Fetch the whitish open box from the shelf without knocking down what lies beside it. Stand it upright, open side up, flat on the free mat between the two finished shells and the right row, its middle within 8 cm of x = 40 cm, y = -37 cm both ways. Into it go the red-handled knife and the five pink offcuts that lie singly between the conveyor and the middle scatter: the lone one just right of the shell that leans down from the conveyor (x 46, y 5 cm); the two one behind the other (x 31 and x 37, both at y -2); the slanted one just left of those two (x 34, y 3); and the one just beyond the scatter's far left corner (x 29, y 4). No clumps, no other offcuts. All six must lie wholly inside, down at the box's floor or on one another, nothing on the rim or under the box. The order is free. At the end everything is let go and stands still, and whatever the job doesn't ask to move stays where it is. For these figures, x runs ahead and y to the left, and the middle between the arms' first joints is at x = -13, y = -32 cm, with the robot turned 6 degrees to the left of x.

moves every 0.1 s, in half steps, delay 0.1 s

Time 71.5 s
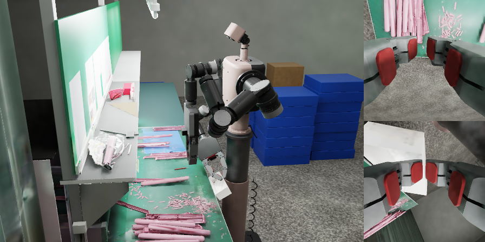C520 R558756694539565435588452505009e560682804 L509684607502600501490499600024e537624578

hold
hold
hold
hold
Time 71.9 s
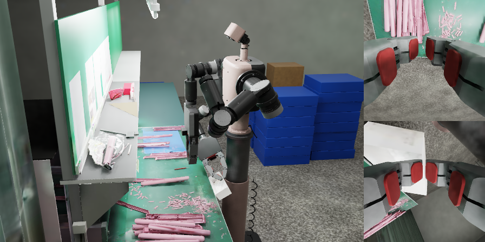C520 R558756694539565435588452505009e560682804 L509684607502600501490499600023e537624578

hold
hold
hold
hold
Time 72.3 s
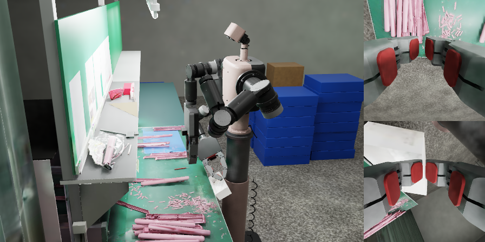C520 R558756694539565435588452505009e560682804 L509684607502600501490499600020e537624578

hold
hold
hold
hold
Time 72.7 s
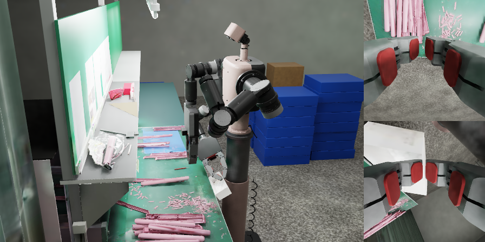C520 R558756694539565435588452505009e560682804 L509684607502600501490499600022e537624578

hold
hold
hold
hold
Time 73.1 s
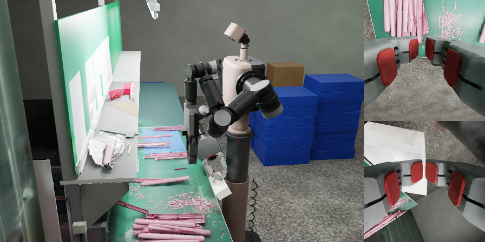C520 R558756694539565435588452505009e560682804 L509684607502600501490499600021e537624578

hold
hold
hold
hold
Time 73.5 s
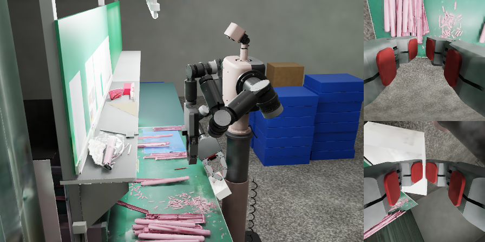C520 R558756694539565435588452505009e560682804 L509684607502600501490499600021e537624578

hold
hold
hold
hold
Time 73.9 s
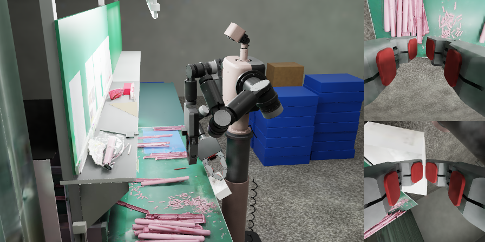C520 R558756694539565435588452505009e560682804 L509684607502600501490499600023e537624578

hold
hold
hold
hold
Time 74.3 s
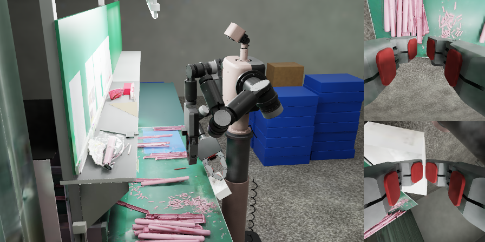C520 R558756694539565435588452505009e560682804 L509684607502600501490499600024e537624578

hold
hold
hold
hold
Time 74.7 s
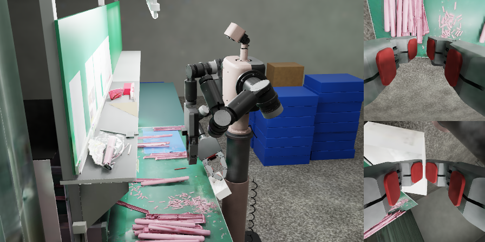C520 R558756694539565435588452505009e560682804 L509684607502600501490499600024e537624578

hold
hold
hold
hold
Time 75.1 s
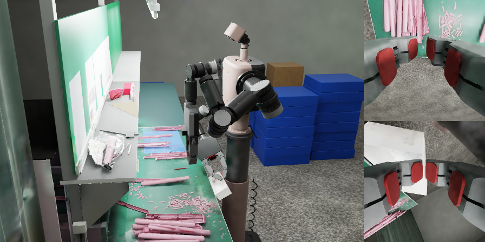C520 R558756694539565435588452505009e560682804 L509684607502600501490499600024e537624578

hold
hold
hold
hold
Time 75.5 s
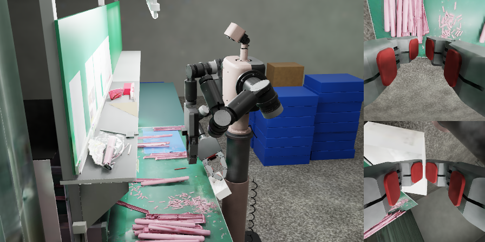C520 R558756694539565435588452505009e560682804 L509684607502600501490499600023e537624578

hold
hold
hold
hold
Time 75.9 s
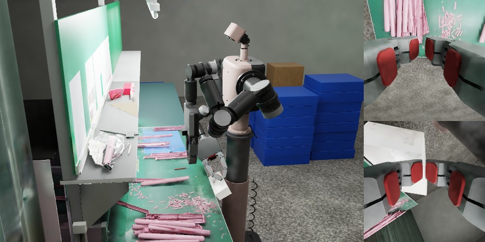C520 R558756694539565435588452505009e560682804 L509684607502600501490499600021e537624578

hold
hold
hold
hold
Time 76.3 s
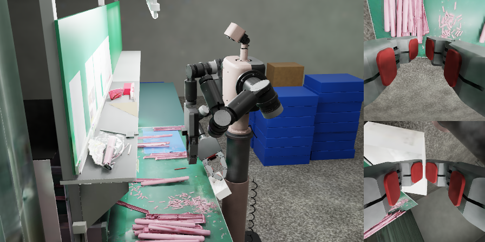C520 R558756694539565435588452505009e560682804 L509684607502600501490499600021e537624578

hold
hold
hold
hold
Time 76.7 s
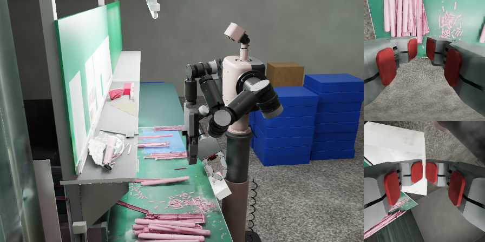C520 R558756694539565435588452505009e560682804 L509684607502600501490499600022e537624578

hold
hold
hold
hold
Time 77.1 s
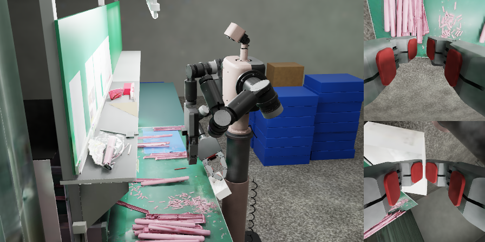C520 R558756694539565435588452505009e560682804 L509684607502600501490499600024e537624578

hold
hold
hold
hold
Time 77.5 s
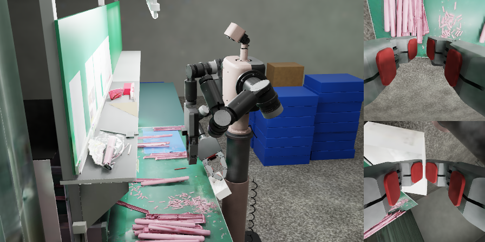C520 R558756694539565435588452505009e560682804 L509684607502600501490499600024e537624578

hold
hold
hold
hold
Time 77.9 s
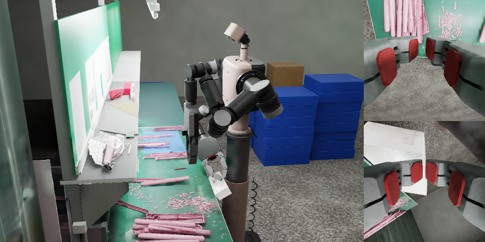C520 R558756694539565435588452505009e560682804 L509684607502600501490499600023e537624578

hold
R500502500
R498502500
R496502500
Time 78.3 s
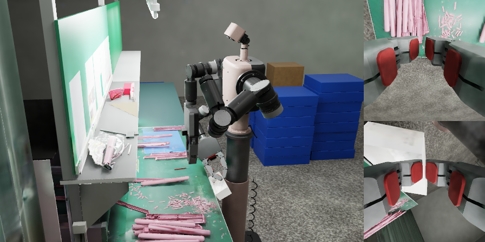C520 R558756694539565434588452505009e560682804 L509684607502600501490499600020e537624578

R496502500
R496500500
R496500500
R494500499
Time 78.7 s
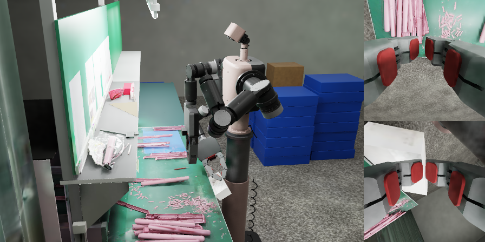C520 R558757694539565435588452505009e560682804 L509684607502600501490499600020e537624578

R496500500
hold
hold
hold
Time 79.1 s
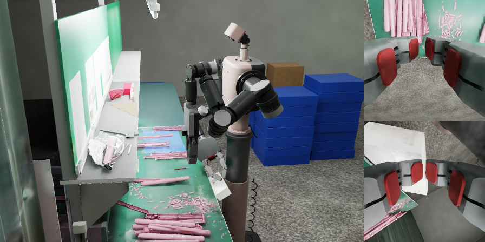C520 R558757694540565435587452505009e559682804 L509684607502600501490499600021e537624578

hold
hold
hold
hold
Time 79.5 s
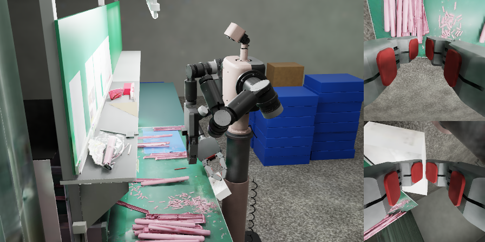C520 R558757694540565435587452505009e559682804 L509684607502600501490499600021e537624578

hold
hold
hold
hold
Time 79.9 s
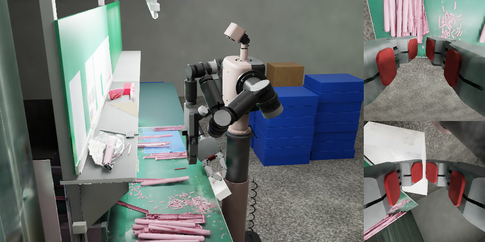C520 R558757694540565435587452505009e559682804 L509684607502600501490499600022e537624578

hold
hold
hold
hold
